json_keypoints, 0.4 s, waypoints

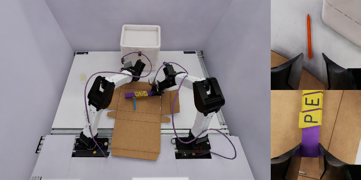R 332 -81 45, -7 81 -58, 99 13 6, 30. L 488 102 53, 72 42 -55, 50 -86 -1, 36. Camera -117 27 853, 51 1 -86, 0 -100 -2
{"right": {"points": [340.5, -178.0, 114.3, 307.1, -83.8, 43.3, 356.4, -77.4, 46.1]}, "left": {"points": [401.8, 50.8, 119.2, 501.9, 77.3, 52.5, 473.6, 125.9, 52.9]}}

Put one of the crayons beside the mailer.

{"right": {"points": [330.0, -176.5, 97.1, 303.6, -80.1, 29.9, 323.4, -77.2, 29.3]}, "left": {"points": [403.9, 54.2, 120.6, 504.8, 87.1, 58.0, 475.0, 134.1, 59.4]}}
